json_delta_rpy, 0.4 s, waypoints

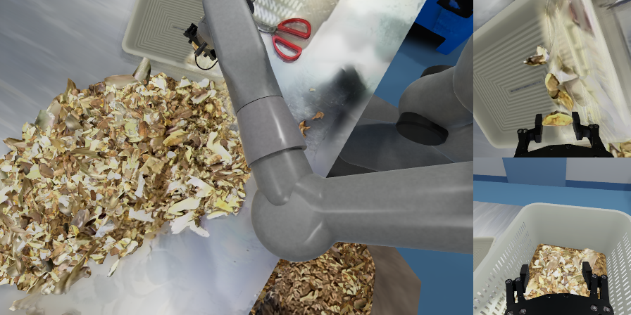R 459 -337 312, 93 25 -29, 26 -97 1, 71. L 540 131 50, 36 -8 -93, -92 12 -37, 40. Camera 298 376 768, 4 -7 -100, -86 -50 1

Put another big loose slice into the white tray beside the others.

{"left": {"position": {"x": -0.8, "y": -0.5, "z": -15.2}, "rotation": {"roll": 0.0, "pitch": 0.1, "yaw": -0.1}, "grip": 0.00}}
